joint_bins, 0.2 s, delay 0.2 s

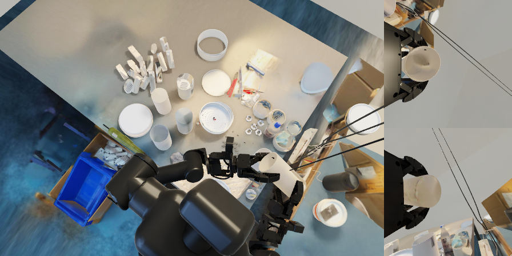R joints 39 -22 3 -121 -123 12 30, 370 -196 314, 93 24 29, 17 42 -89, 84. L joints 6 19 -37 -117 47 5 -19, 359 -126 356, 50 -83 26, -76 -28 58, 83. Camera 60 57 1280, 23 18 -96, 60 -80 0

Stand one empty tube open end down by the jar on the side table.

128 128 128 128 128 128 128 167 128 129 128 126 129 129 130 255
